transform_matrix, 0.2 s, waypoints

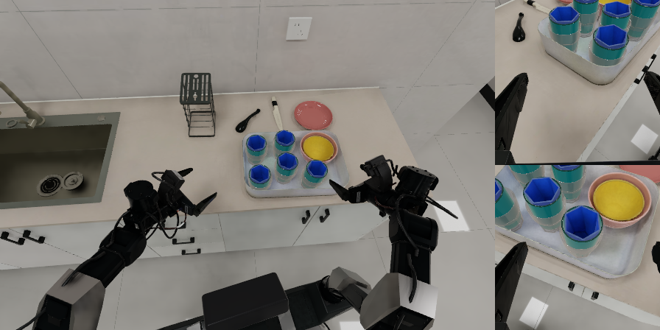R 253 -394 235, 87 16 -46, 18 -98 0, 105. L 353 16 214, 46 -85 -24, -88 -48 0, 105. Camera -3 -3 869, 49 -16 -85, -28 -96 2
right matrix: 0.453 0.182 0.873 0.253 0.088 -0.983 0.160 -0.394 0.887 0.004 -0.462 0.235; gripper: 0.105
left matrix: 0.113 -0.879 0.463 0.353 -0.216 -0.476 -0.852 0.016 0.970 -0.003 -0.244 0.214; gripper: 0.105

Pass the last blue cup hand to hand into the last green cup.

done
